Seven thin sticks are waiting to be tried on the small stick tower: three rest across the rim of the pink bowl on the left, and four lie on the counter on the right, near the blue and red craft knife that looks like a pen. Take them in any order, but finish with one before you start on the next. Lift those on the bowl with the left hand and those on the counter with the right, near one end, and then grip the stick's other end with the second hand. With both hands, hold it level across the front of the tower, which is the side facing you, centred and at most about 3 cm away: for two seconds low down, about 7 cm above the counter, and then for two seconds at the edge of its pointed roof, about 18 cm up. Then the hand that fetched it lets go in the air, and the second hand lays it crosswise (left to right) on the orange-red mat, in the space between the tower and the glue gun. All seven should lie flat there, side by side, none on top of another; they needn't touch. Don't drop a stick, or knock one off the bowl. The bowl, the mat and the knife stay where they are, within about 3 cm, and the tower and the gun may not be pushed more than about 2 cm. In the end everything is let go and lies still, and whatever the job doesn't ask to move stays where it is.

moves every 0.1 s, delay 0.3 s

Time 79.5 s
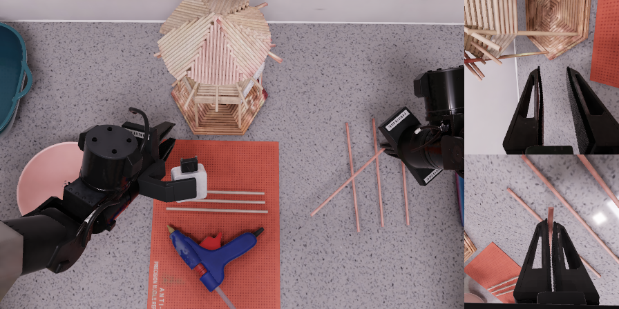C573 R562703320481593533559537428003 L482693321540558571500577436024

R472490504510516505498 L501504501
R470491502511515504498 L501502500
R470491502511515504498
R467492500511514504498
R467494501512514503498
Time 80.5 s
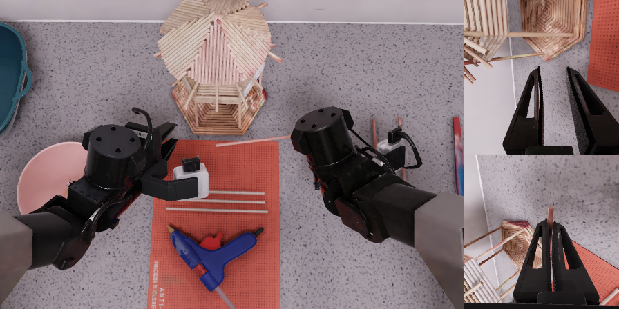C573 R537700324503574567508567426003 L482696321540559570500577436024

R478492504505502502498
R483491504504502502498
R485491503503501502498
R488492503
R489492503
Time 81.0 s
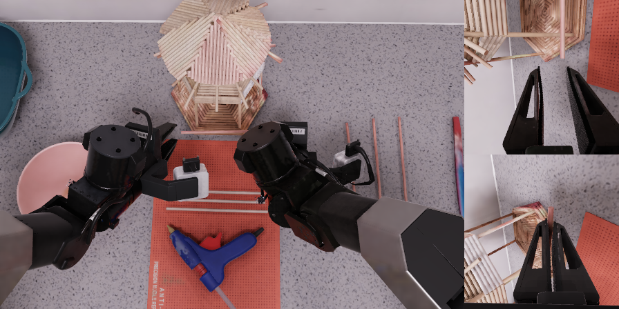C573 R526701325508567574501574433003 L482696321540559570500577436024

R493491502
R493491501502500501498
R492491502
R493491502
R494491502
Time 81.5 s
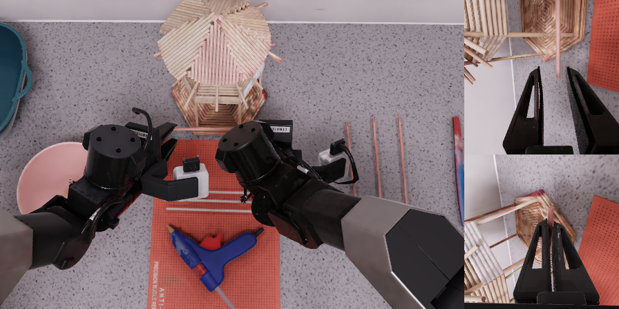C573 R521700326508566575501575434003 L482696321540559570500577436024

R494491502
R494491502502501502498
R496491502
R498492501
R499491501
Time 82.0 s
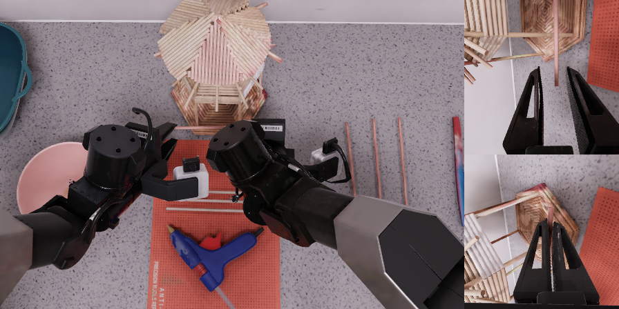C573 R518700326508565575501576434003 L482696321540559570500577436024

R499491501
R499491501
R499493501
R499494501
R500496501
R500498500
hold
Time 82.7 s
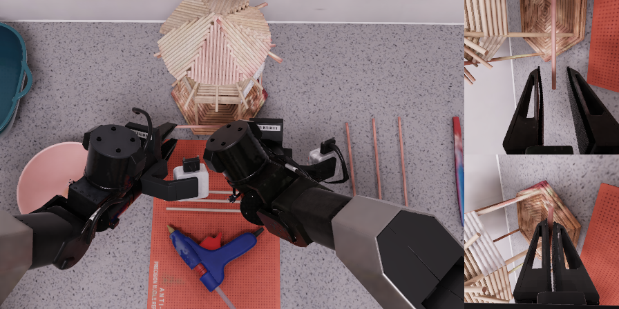C573 R518699326508565576500576435003 L482696321540559570500577436024

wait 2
L500502504
L500505508
L499507509
L498506509
L499503506
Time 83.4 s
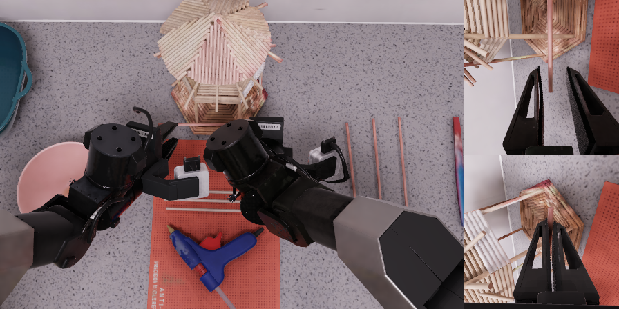C573 R518699327508564576499576435003 L482696322541559570500577436024

L499503505
L499504505
L499504504
L499504505
L500504506
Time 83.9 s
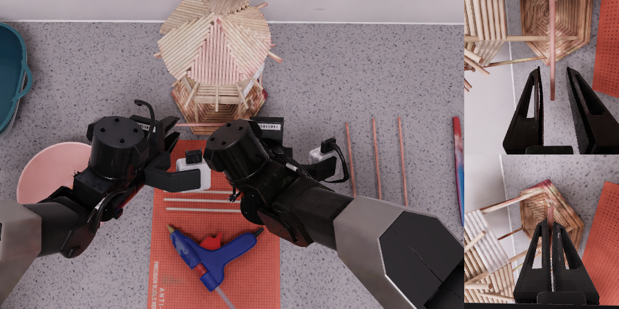C573 R518699327508564576499576435003 L483698325541559570500577436024

L499503505500500500476
L498502502500500500476
L498500501500499500489
L498500501
hold
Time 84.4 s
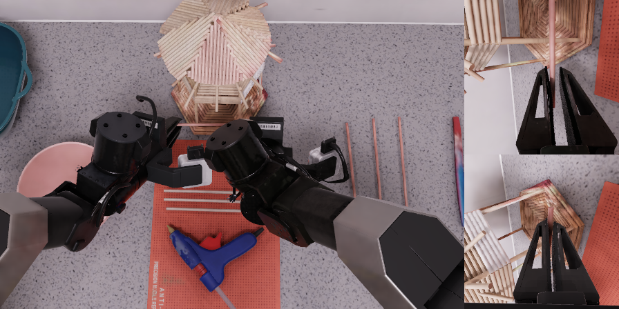C573 R518699327508565576499576435003 L483700327541559570499577436008

hold
hold
hold
hold
hold
hold
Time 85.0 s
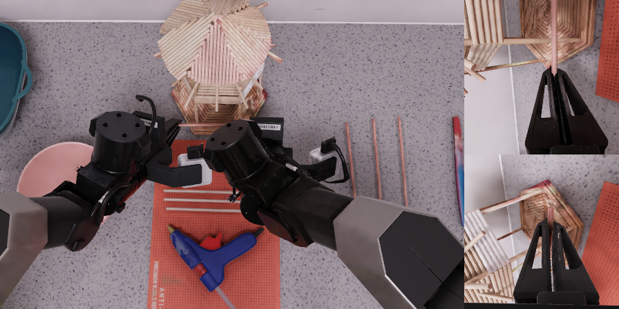C573 R518699326508565576499576435003 L483700327541559570499577436003

hold
hold
hold
hold
hold
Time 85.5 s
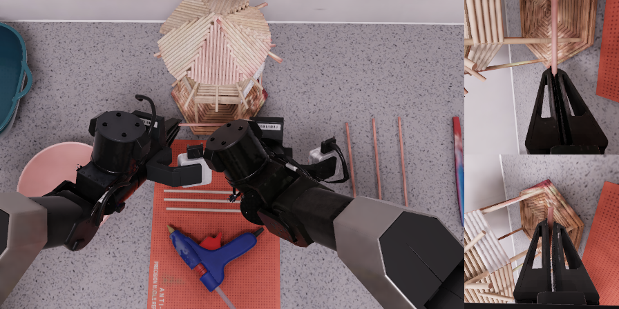C573 R518699327508564576499576435003 L483700327541558570500577436003

hold
hold
hold
hold
hold
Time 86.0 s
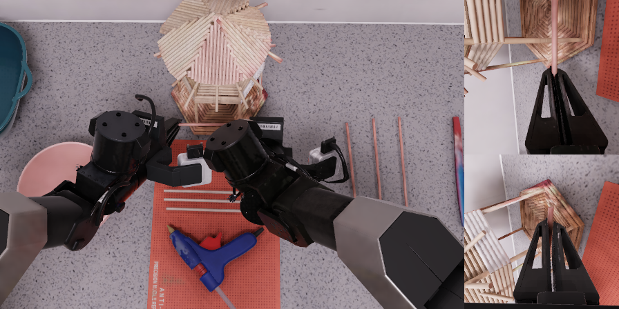C573 R518699327508564576499576435003 L483700327541558570500577436003

hold
hold
hold
hold
hold
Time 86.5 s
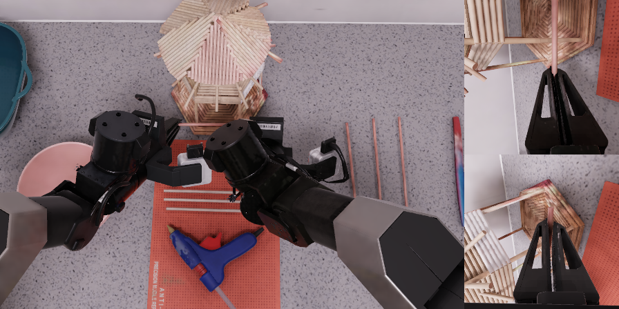C573 R518699327508564576499576435003 L483700327541558570500577436003

R500495494 L500496493
R500491487 L500492486
R501478481 L501479480
R501467479 L502469478
R501454486 L501457485
